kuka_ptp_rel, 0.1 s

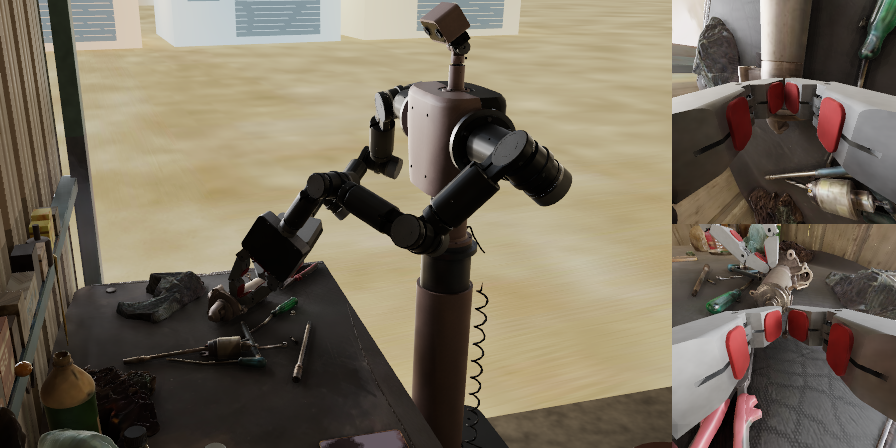R joints -102 57 -133 94 -36 9 -133, 487 -140 34, 59 73 -36, 78 -62 1, 9. L joints -130 -105 148 -70 -16 70 69, 576 16 54, 42 -40 -82, -59 56 -58, 11. Torso joints 90. Base. Camera 752 1659 856, -24 -91 -34, -97 25 0

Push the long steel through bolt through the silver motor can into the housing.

R: PTP_REL {A1 0.87, A2 0.40, A3 -0.55, A4 -0.63, A5 0.08, A6 -0.21, A7 0.13}
R: GRIP(8.3)
L: GRIP(10.7)
